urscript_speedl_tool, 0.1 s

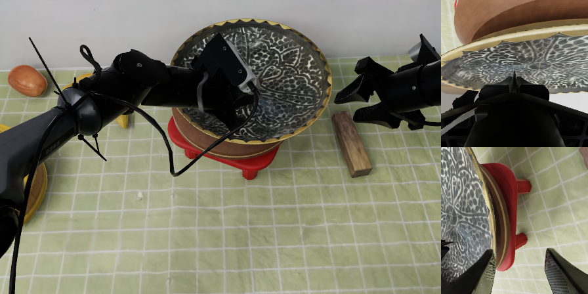R 206 514 387, -55 78 32, 73 63 -28, 42. L 43 518 414, 75 57 35, -43 1 90, 5. Camera 709, -1 86 52, 100 1 0

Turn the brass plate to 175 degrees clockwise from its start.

speedl(in_tool([0.011, -0.024, 0.003, 0.06, 0.03, 0.12]), a=5) # right
rq_move(153) # right
speedl(in_tool([0.000, 0.000, 0.000, 0.00, 0.00, 0.00]), a=5) # left
rq_move(255) # left
